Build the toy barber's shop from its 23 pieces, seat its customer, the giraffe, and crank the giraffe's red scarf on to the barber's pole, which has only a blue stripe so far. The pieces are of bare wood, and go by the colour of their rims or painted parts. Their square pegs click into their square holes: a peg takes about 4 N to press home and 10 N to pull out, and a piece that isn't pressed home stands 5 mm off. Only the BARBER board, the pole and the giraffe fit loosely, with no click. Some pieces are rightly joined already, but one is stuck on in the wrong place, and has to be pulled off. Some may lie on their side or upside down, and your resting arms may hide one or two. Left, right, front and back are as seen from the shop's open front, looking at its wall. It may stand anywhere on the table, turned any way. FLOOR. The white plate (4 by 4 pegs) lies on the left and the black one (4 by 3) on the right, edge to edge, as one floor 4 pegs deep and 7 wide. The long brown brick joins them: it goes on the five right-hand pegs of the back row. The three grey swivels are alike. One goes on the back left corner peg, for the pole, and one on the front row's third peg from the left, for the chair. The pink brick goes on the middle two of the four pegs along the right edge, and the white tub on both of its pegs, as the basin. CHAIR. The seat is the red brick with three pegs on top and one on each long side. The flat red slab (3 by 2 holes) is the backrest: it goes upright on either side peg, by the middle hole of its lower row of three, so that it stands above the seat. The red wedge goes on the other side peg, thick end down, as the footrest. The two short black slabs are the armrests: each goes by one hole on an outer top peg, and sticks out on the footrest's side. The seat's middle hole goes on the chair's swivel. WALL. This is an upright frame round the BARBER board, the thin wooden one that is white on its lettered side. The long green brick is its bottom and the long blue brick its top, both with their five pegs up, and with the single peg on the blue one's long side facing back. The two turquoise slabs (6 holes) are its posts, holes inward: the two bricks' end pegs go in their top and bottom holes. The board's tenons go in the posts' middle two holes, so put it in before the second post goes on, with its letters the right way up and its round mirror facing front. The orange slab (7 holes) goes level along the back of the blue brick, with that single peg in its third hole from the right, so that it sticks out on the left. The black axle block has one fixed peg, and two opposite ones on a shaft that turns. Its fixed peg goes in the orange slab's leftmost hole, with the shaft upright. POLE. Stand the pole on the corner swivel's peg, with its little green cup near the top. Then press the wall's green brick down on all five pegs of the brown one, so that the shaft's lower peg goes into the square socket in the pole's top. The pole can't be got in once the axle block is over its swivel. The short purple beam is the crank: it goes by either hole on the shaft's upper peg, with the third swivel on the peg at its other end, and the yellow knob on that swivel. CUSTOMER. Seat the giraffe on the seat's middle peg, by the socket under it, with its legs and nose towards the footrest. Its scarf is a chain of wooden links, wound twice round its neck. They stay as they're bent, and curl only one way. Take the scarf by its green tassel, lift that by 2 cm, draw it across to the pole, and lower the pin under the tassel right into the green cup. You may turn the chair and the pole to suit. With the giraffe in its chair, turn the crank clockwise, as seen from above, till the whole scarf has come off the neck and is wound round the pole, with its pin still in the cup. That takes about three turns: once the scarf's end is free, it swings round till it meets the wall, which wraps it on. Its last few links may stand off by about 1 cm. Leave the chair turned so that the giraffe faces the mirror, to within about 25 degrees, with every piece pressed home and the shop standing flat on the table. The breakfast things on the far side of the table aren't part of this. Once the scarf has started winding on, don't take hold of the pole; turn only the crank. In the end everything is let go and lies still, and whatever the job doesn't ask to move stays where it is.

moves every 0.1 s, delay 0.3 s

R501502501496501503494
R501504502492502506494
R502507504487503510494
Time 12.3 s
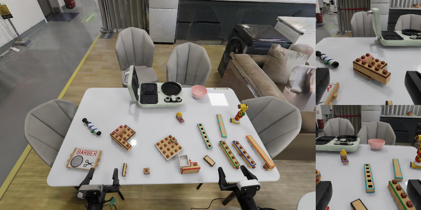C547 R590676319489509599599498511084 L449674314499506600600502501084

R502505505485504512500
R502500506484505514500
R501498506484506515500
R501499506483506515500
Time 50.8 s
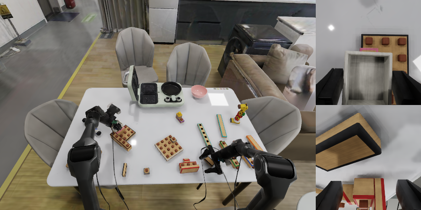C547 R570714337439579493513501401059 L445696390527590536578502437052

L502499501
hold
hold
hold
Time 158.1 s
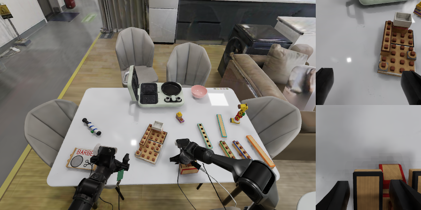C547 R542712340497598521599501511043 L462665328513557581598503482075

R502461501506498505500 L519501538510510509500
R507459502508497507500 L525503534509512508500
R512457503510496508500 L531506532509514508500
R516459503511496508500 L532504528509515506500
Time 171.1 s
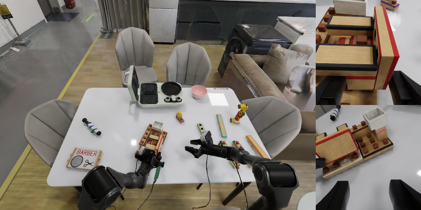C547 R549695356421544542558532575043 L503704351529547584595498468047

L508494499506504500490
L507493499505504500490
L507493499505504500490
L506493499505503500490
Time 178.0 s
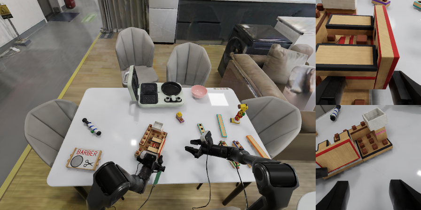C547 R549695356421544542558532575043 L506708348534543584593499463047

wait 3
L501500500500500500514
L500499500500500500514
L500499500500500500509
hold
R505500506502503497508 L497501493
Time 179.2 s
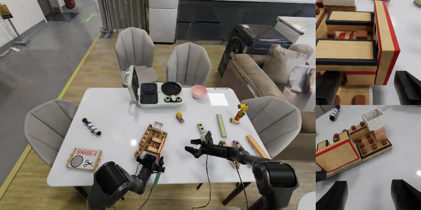C547 R550695357422544544559531574049 L505709347534544583593500462059

R532497526507517486500 L485509477
R535496523506517485500 L490503488500497499500
R536495521505517484500 L494498497501497498500
R538495518504518484500 L496497502502497499500
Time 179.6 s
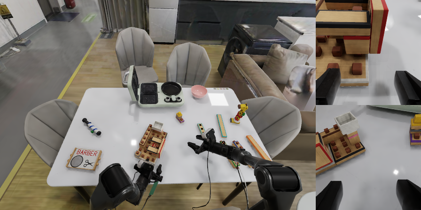C547 R558695365436549559574517565059 L503713337536544582592500460059

R540495515502518484500 L497496502502498499500
R541494509500518484500 L497497502
R541494505498518484500 L496498502
R541495499496517484500 L497498502
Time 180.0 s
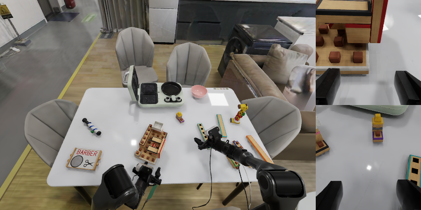C547 R570695371458555573587502549059 L502713335536544582592499461059

R540497495493517485500 L498497502
R538498495491516486500 L500497502
R537500496489516486500 L500497501
R533501502486515488500 L501497501
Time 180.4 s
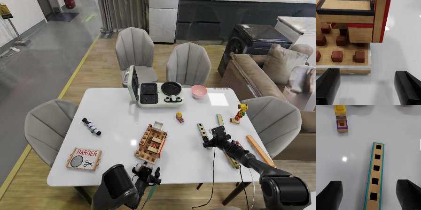C547 R584695372483562577595489530059 L501713335535544583592499462059

R530503506483513489500 L501497501
R521508508480510492500 L501497501
R515513507478508494500 L501497501
R507514505477506497500 L501497501
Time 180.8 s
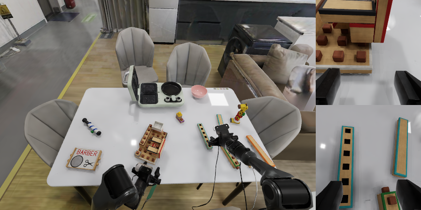C547 R595695371506571570597480512059 L501713335534544583593499462059

R502513503476504498500 L501497502
R494512499476501501500 L501496502
R489512496476498502500 L501496502
R483510493476496504500 L501496502
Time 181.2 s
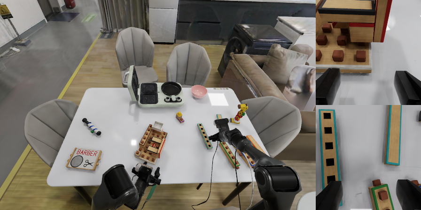C547 R599699374514585551598481505059 L501714335534544583593499462059

R482507492478494505500 L501496502
R487504491483495503500 L501496502
R490503490486494502500 L501496502
R492503490488495501500 L501496502
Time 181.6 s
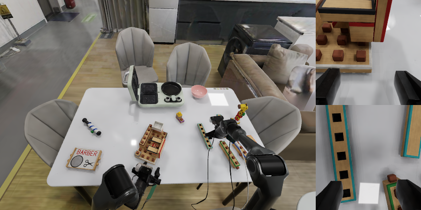C547 R593704375506596526599491509059 L501714335534544583593500462059

R493503490489495501500 L501496502
R494502490490495500500 L501496502
R497500491492495499500 L501496502
R499501491493496498500 L501497501
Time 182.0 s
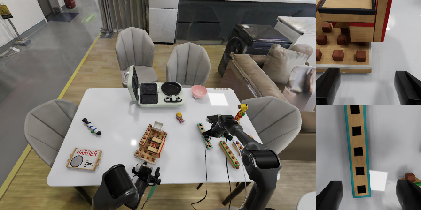C547 R589705374500598517599498512059 L501714335534544583593500462059

R499503491494496498500 L501497501
R499504490494496498500 L501496502
R499503490494496498500 L501496502
R501501491495497497500 L501497501
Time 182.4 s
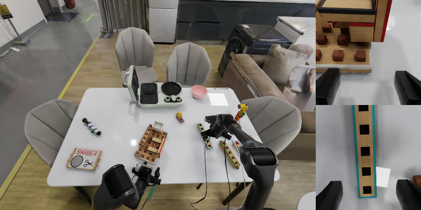C547 R587707374497599513599501514059 L501714335534544583593500462059

R502499491495497497500 L501497501
R502497491496497497500 L501497502
R503497491496497497500 L501497501
R503497492496497496500 L501496501
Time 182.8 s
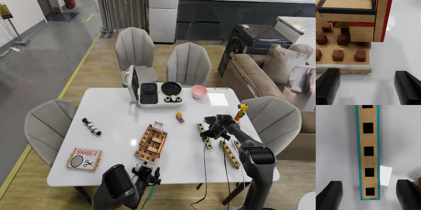C547 R586709374496599511599502515059 L501714335534544583593500462059

R503496491496497496500 L501496502
R503497493496498497500 L500497501
R503497495497498498500 L500497501
R502497497 L501496502
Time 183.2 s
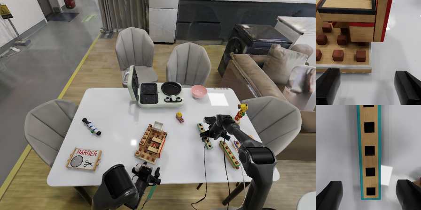C547 R586709373496599510599502516059 L501714335534544583593500462059

R502499498 L501496502
R501499499 L500497501
L501497501
L501497501
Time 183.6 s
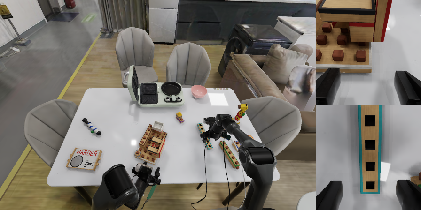C547 R587708372498600507598501518059 L501714335534544583593500462059

L501497501
L500496501
L501496502
L501497501
L501497501
L501496502
L501496502
L500497501
L501497501
L501496502
L501497502
L500497501
R500508500 L501496501
R501515501 L501497501
R501515500 L500497501
R501519500 L501496501
R501521500 L501496501
R501521500 L500497502
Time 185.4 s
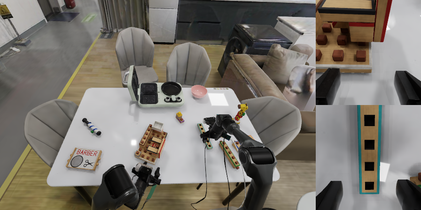C547 R587709372498600508598501518059 L501714335534544583593500462059

R500520500 L501497501
R500518500 L501496501
R500514500 L501497501
R500514500 L501497501
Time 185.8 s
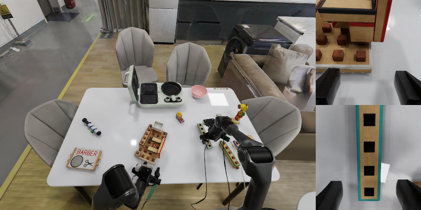C547 R587713372498600508598501518059 L501714335534544583593500462059

R500515500 L501497502
R500517499 L501497502
R500515499 L501496501
R500511499 L500496501
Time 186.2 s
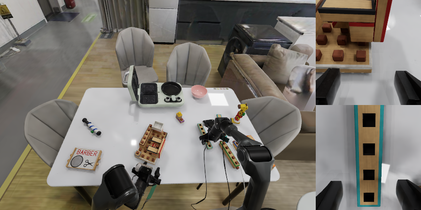C547 R587715372498600508598501518059 L501714335534544583593500462059

R500508499499501500460 L501497501
R500508499499501500460 L501497502
R500508499499501500474 L501496502
R500508499499501500488 L500496502
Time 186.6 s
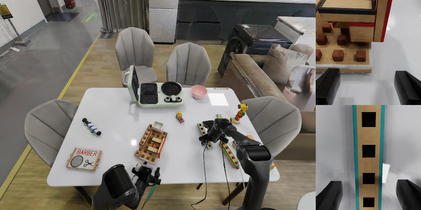C547 R587717372498600508598501518044 L501714335534544583593500462059

R500507499499501500488 L500497501
R500507499499501500488 L501497501
R500507499 L501496502
R500506499 L501497501
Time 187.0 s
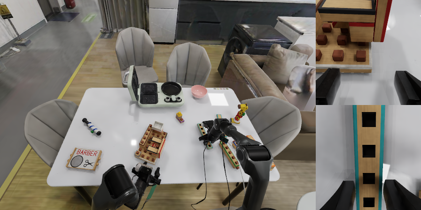C547 R587717372498600508598501518031 L501714335534544583593500462059

R500506499 L500497501
R500506499 L501497502
R500506499 L501497502
R500506499 L500496501
R500506499 L501496501
R500506499 L501497502
R500506499 L501497501
R500506499 L501496501
R500506499 L501496502
R500506499 L500497501
R500506499 L501497501
R500506499 L501497502
R500506499 L500497502
R500506499 L501497501
R500506499 L501497501
R500506499 L501496502
R500506499 L501496502
R500506499 L500497501
R500506499 L501497501
R500506499 L501496501
R500506499 L501496502
R500506499 L501497501
R500506499 L500497501
R495502498500502500490 L501497501
R490498496500504500490 L500496502
R483499494500506500490 L500496502
R477499491500508501490 L501497501
R472500489499509501490 L501497501
R469500487499509501490 L501496501
R468500486499509501490 L500496502
R468500485499510501490 L501497501
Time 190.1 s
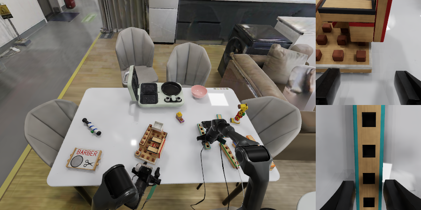C547 R582717371499600509600500508031 L501714335534544583593500462059

R469500485499510501490 L501497501
R471500486498509501490 L501497501
R478500489498507500490 L501496502
R482500490498505500490 L501497501
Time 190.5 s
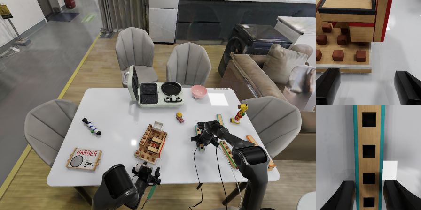C547 R573717368500600510600501497031 L501714335534544583593500462059

R485500490498505500490 L501497501
R488500491498504500490 L501497502
R490500491498503500490 L501497501
R490500492498502499490 L500497501
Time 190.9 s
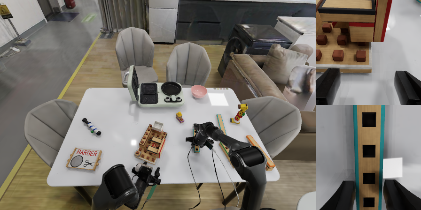C547 R567717366500600510599501489031 L501714335534544583593500462059

R490500492498502499490 L501496502
R490500491498502499490 L501496502
R491500492498502500490 L500497501
R494500493 L501497501
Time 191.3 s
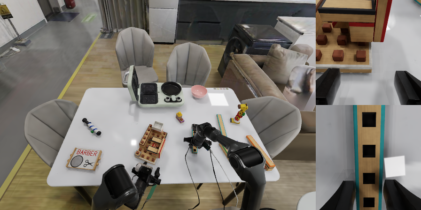C547 R564717364500600510599501485031 L501714335534544583593500462059

R497500494 L501496502
R498500494 L501496502
R498500494 L500497501
R498500495 L501497501
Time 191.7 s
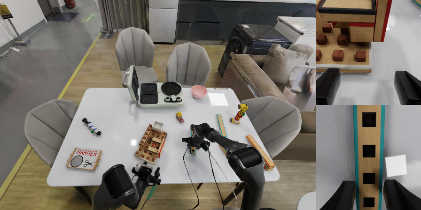C547 R562717364500600510598502483031 L501714335534544583593500462059

R498500496 L501496502
R499500496 L501496502
R499500497 L501497501
R500500497 L501497501
R500500498 L501497501
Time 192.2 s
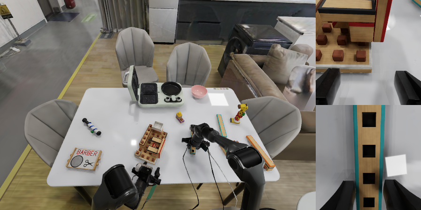C547 R561717363500600509598501483031 L501714335534544583593500462059

L501496501
L500496501
L500497501
L501497502
L501496501
L501497501
L500497501
L501496501
L501496502
L501497501
L500497501
L501497502
L501496502
L500496501
L501497501
R500499501501500500514 L501497501
R500498502501500500514 L501497502
R500499502501500500509 L501497501
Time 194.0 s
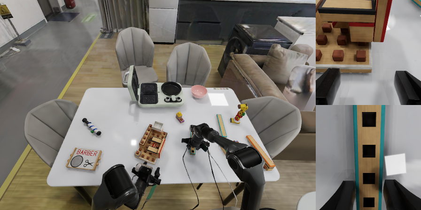C547 R561717362500600508599501483031 L501714335534544583593500462059

R500498505 L501497501
R499489505 L501497502
R499481504 L501496502
R506472506505501500500 L500497501
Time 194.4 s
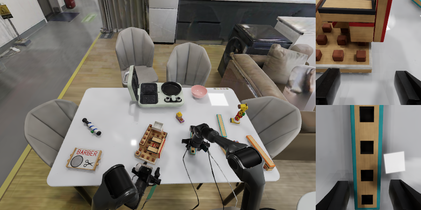C547 R561717361501600506599500483043 L501714335534544583593500462059

R512465509508501499500 L500497501
R524468513512502497508 L501496502
R537473516514503494508 L501496502
R539480515514504493500 L500497501
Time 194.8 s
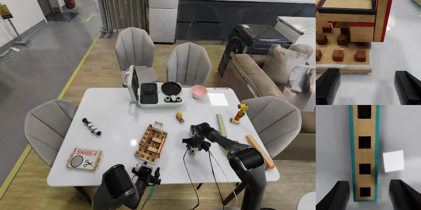C547 R562712360501600507599500483043 L501714335534544583593500462059

R541484515515503493509 L500497501
R543485516517502493509 L501496502
R546484516518502493500 L501496502
R535487515515502494500 L501497501
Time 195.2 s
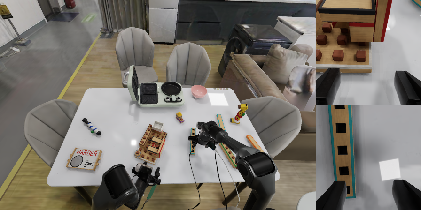C547 R571707362507599515598496481053 L501714335534544583593500462059

R534485513516501494500 L501497501
R537483512517499493500 L501496502
R543481511519499492500 L500496501
R531484512515499494500 L501497501
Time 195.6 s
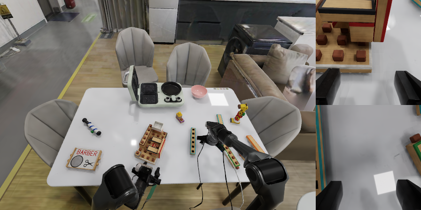C547 R585704364514595528597492478059 L501714335534544583593500462059

R530484508516497494500 L501497501
R533482504518495493500 L501496502
R535481503519495493500 L501496501
R536480500520491492500 L500497501
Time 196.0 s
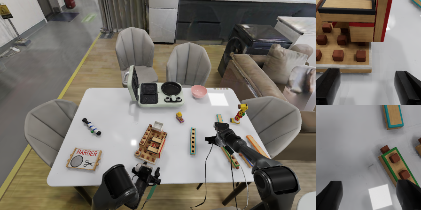C547 R595701363520590538597489476059 L501714335534544583593500462059

R535480498522488491500 L501497501
R523484502517489493500 L501496502
R515488508516486495500 L501497501
R514491511516483496500 L500497501
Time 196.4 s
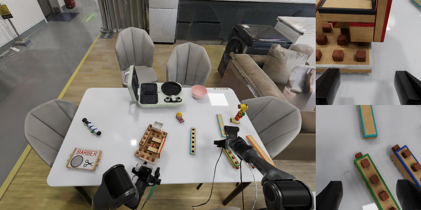C547 R608698360525581553596485479059 L501714335534544583593500462059

R512496512515479498500 L501497502
R504498512511482500500 L501497502
R498502512508480504500 L501497501
R493512504504478509500 L501497501
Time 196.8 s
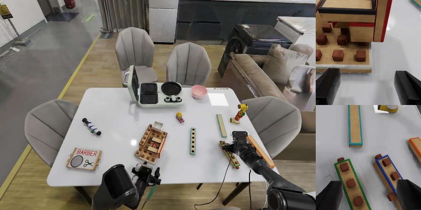C547 R618696358521570568597480490059 L501714335534544583593500462059

R489518497501478512500 L501497501
R487515496500482512500 L501496502
R486512497500487512500 L501496502
R487510497500490512500 L500497501
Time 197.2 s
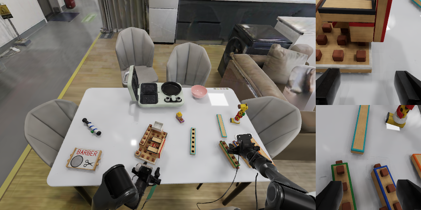C547 R619698359508567574598482506059 L501714335534544583593500462059

R488510498500492512500 L500497501
R489509498500494511500 L501496502
R490507499500495510500 L501496502
R490507502500496509500 L500497501
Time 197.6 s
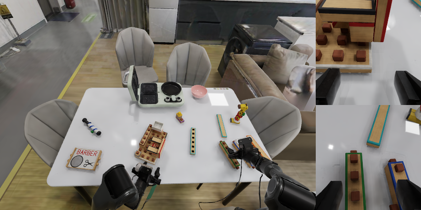C547 R617702356492568573597489521059 L501714335534544583593500462059

R490507504501497509500 L501497501
R490507505501497509500 L501496501
R491505506501497509500 L501496501
R492502506502499508500 L500497501
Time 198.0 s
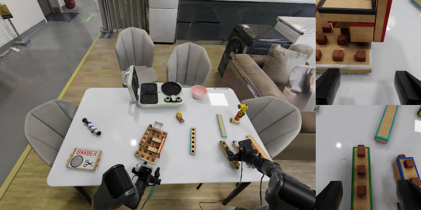C547 R615704355486569571596493526059 L501714335534544583593500462059

R494499506502500508500 L501497501
R495498506503500507500 L501497502
R494498506503500507500 L501497501
R494498506503500507500 L500497501
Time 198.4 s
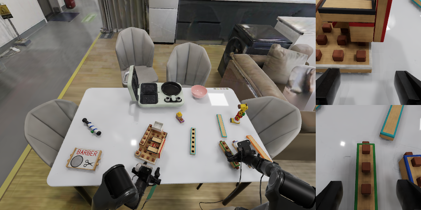C547 R614707355483570569596495528059 L501714335534544583593500462059

R496497505502500506500 L501497502
R498497504502500504500 L501497502
R499497503 L501496501
R500498502 L501496501
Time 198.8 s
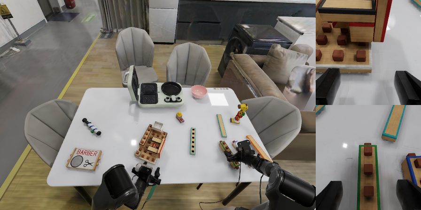C547 R613707355480569570596499528059 L501714335534544583593500462059

R500498502 L500497501
L501497501
L501496502
L501496501
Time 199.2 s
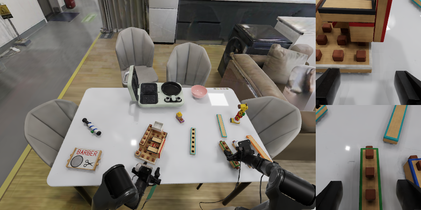C547 R613706356479568571596501528059 L501714335534544583593500462059

L501497501
L501497502
L501496502
L500497501
L500497501
L501496502
L501497502
L500497501
L501497501
L501496502
L501496502
L500497501
R499503504 L501497501
R498507508 L501496501
R498511513 L500497501
R498514515 L501497502
R498515516 L501496502
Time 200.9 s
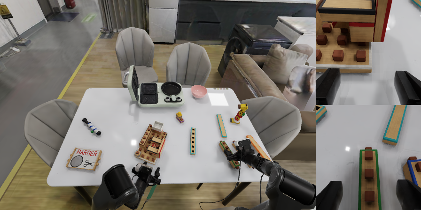C547 R612707357478567571596502528059 L501714335534544583593500462059

R498514515501500498500 L501497501
R499511512 L501497501
R500508510 L501496501
R500506509 L501496501
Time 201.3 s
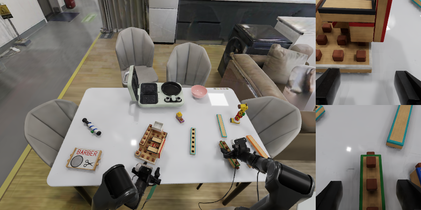C547 R611711362478567570596502528059 L501714335534544583593500462059

R499505508 L501497501
R498504507 L500497501
R499502505 L501496501
R499502505 L501496502
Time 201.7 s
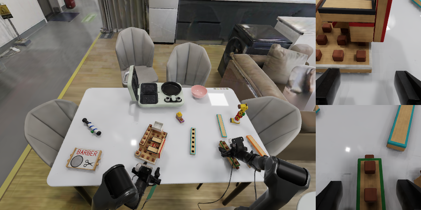C547 R610714365478567571596502527059 L501714335534544583593500462059

R499502506 L500497501
R499501505 L500497501
R499499503 L501497502
R500498501 L501497502
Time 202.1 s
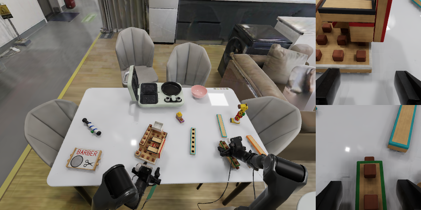C547 R609717367479568571596502527059 L501714335534544583593500462059

R500498501501498498460 L501497501
R500497501501498499460 L501497501
R500497501501498499473 L500497502
R500498500501499499487 L501496502
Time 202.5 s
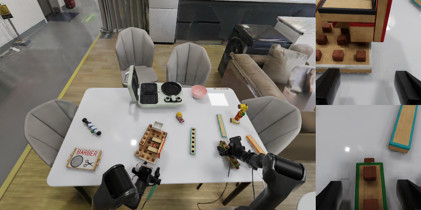C547 R609717367479568571596502527044 L501714335534544583593500462059

R500497500501499499487 L501497501
R500497500501499499487 L501497501
R500498500 L501496502
R500498500 L501496501
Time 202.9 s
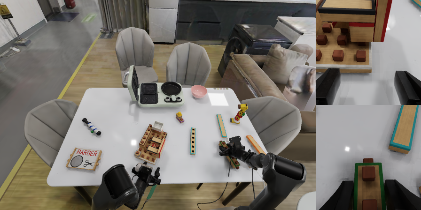C547 R609717367479568570596501528031 L501714335534544583593500462059

R500498500 L501497501
R500498500 L500497502
L501496502
L500496501
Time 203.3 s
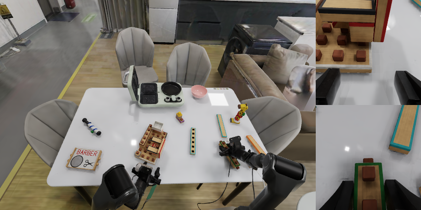C547 R609717368479568570596501528031 L501714335534544583593500462059

L501497501
L501497501
L500497501
L500496502
L501496502
L501497501
L501497501
L500496502
L501496502
L501497501
L501497501
L501496501
L501497501
L501497501
L500497501
L501497501
L501496501
L500497502
L501497501
R500491500 L501496501
R500483500 L501497501
R501477502500499498490 L501497502
R503475504500498495490 L500496502
R505480509501496489490 L500497501
